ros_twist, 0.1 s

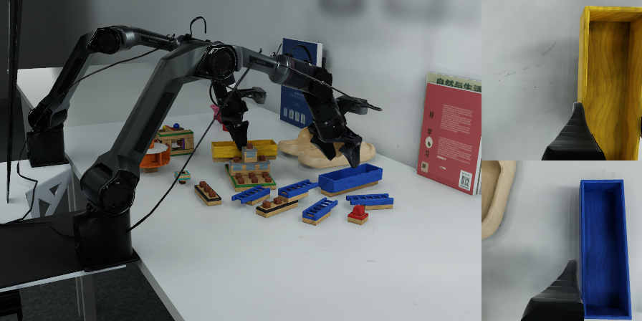R 555 -224 81, 50 7 -86, 15 -99 1, 68. L 410 2 78, 26 -8 -96, -29 -96 0, 52. Camera -200 -1169 451, 44 84 -30, 89 -46 1

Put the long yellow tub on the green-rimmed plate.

right_twist: {linear: {x: 0.000, y: 0.000, z: 0.000}, angular: {x: 0.00, y: 0.00, z: 0.00}}
right_gripper: {position: 0.069}
left_twist: {linear: {x: -0.001, y: -0.001, z: -0.012}, angular: {x: 0.00, y: 0.00, z: 0.00}}
left_gripper: {position: 0.012}
